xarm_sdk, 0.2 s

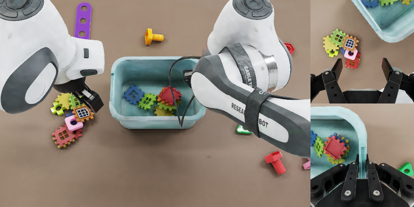R 507 -110 100, -1 12 -99, 6 -99 -12, 14. L 431 188 169, 0 -5 -100, -60 -80 5, 77. Camera 150 0 856, 38 2 -93, 6 -100 1
right.set_servo_cartesian([506.8, -109.6, 99.6, -173.3, 0.4, 3.5])
right.set_gripper_position(136)
left.set_servo_cartesian([430.7, 188.0, 168.6, 177.4, -1.7, -36.6])
left.set_gripper_position(747)

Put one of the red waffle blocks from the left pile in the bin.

right.set_servo_cartesian([506.8, -109.8, 99.8, -173.3, 0.3, 3.5])
right.set_gripper_position(0)
left.set_servo_cartesian([406.1, 231.3, 169.6, 177.7, -2.8, -44.5])
left.set_gripper_position(749)
